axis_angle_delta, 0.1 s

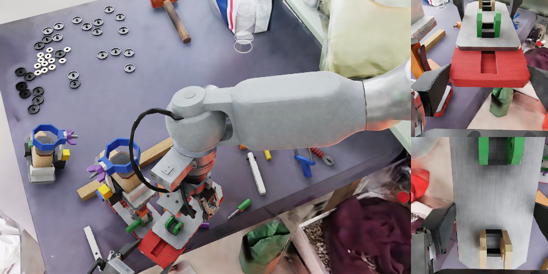R 452 -72 193, -5 8 -100, 88 48 0, 76. L 396 29 191, 45 -82 -34, -88 -48 0, 80. Camera 107 52 1030, 50 -23 -84, -42 -91 0

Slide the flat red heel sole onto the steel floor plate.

right position: 0.1 0.1 0.2; rotation: 0.73 -0.23 0.64 0.1; gripper: 6.2
left position: 0.2 -0.2 0.0; rotation: 0.39 -0.48 0.79 0.2; gripper: 6.6
